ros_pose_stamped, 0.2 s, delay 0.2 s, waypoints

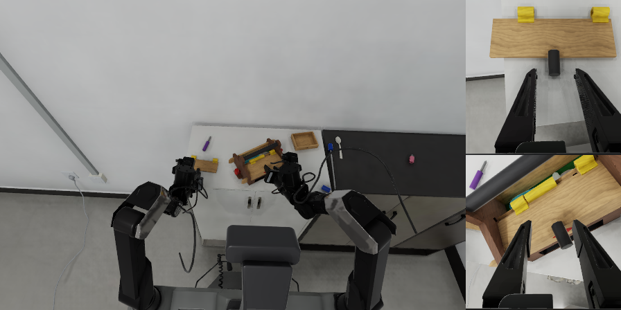R 419 -74 108, 82 32 -46, 12 -90 -41, 39. L 422 215 45, 81 -10 -58, -12 -99 0, 34. Camera -84 50 927, 56 2 -83, 3 -100 0
right_pose: {position: {x: 0.4192, y: -0.0744, z: 0.1078}, orientation: {x: -0.855, y: 0.046, z: -0.471, w: 0.214}}
right_gripper: {position: 0.0389}
left_pose: {position: {x: 0.4219, y: 0.2151, z: 0.0450}, orientation: {x: 0.887, y: -0.053, z: 0.458, w: 0.027}}
left_gripper: {position: 0.0345}

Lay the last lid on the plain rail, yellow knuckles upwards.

right_pose: {position: {x: 0.4300, y: -0.0614, z: 0.1178}, orientation: {x: -0.834, y: 0.191, z: -0.451, w: 0.252}}
right_gripper: {position: 0.0397}
left_pose: {position: {x: 0.4220, y: 0.2148, z: 0.0448}, orientation: {x: 0.887, y: -0.053, z: 0.458, w: 0.028}}
left_gripper: {position: 0.0343}
